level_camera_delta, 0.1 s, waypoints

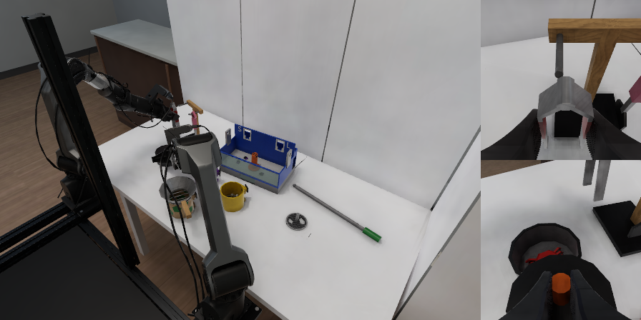R -248 684 897, -33 50 80, 92 0 38, 16. L -267 624 1065, 65 58 50, 61 0 -80, 38. Camera 764, 0 63 78, 100 0 0

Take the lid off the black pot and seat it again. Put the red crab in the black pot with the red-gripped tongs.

R480495519510498505484 L500499501500499501498
